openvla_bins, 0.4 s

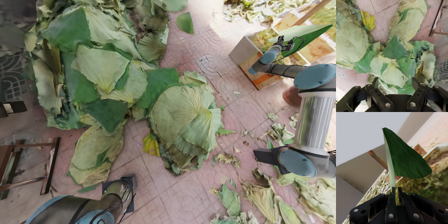R 936 -577 777, 71 -61 35, 33 73 60, 11. L -351 -8 194, -14 -23 96, -99 10 -12, 88. Camera 826, 8 -28 -96

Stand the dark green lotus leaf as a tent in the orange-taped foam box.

127 132 134 122 135 121 29 128 128 128 128 128 128 255
